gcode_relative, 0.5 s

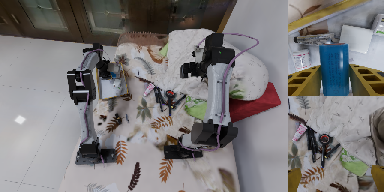R 283 -275 317, 48 0 -88, -1 -100 0, 94. L 502 173 86, 21 -28 -94, -97 5 -24, 36. Camera -179 -8 868, 54 -3 -84, -5 -100 0

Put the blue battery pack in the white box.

T2 G91 G1 X28.2 Y16.0 Z-30.2 A-0.1 B-1.3 C-1.0 S30.6
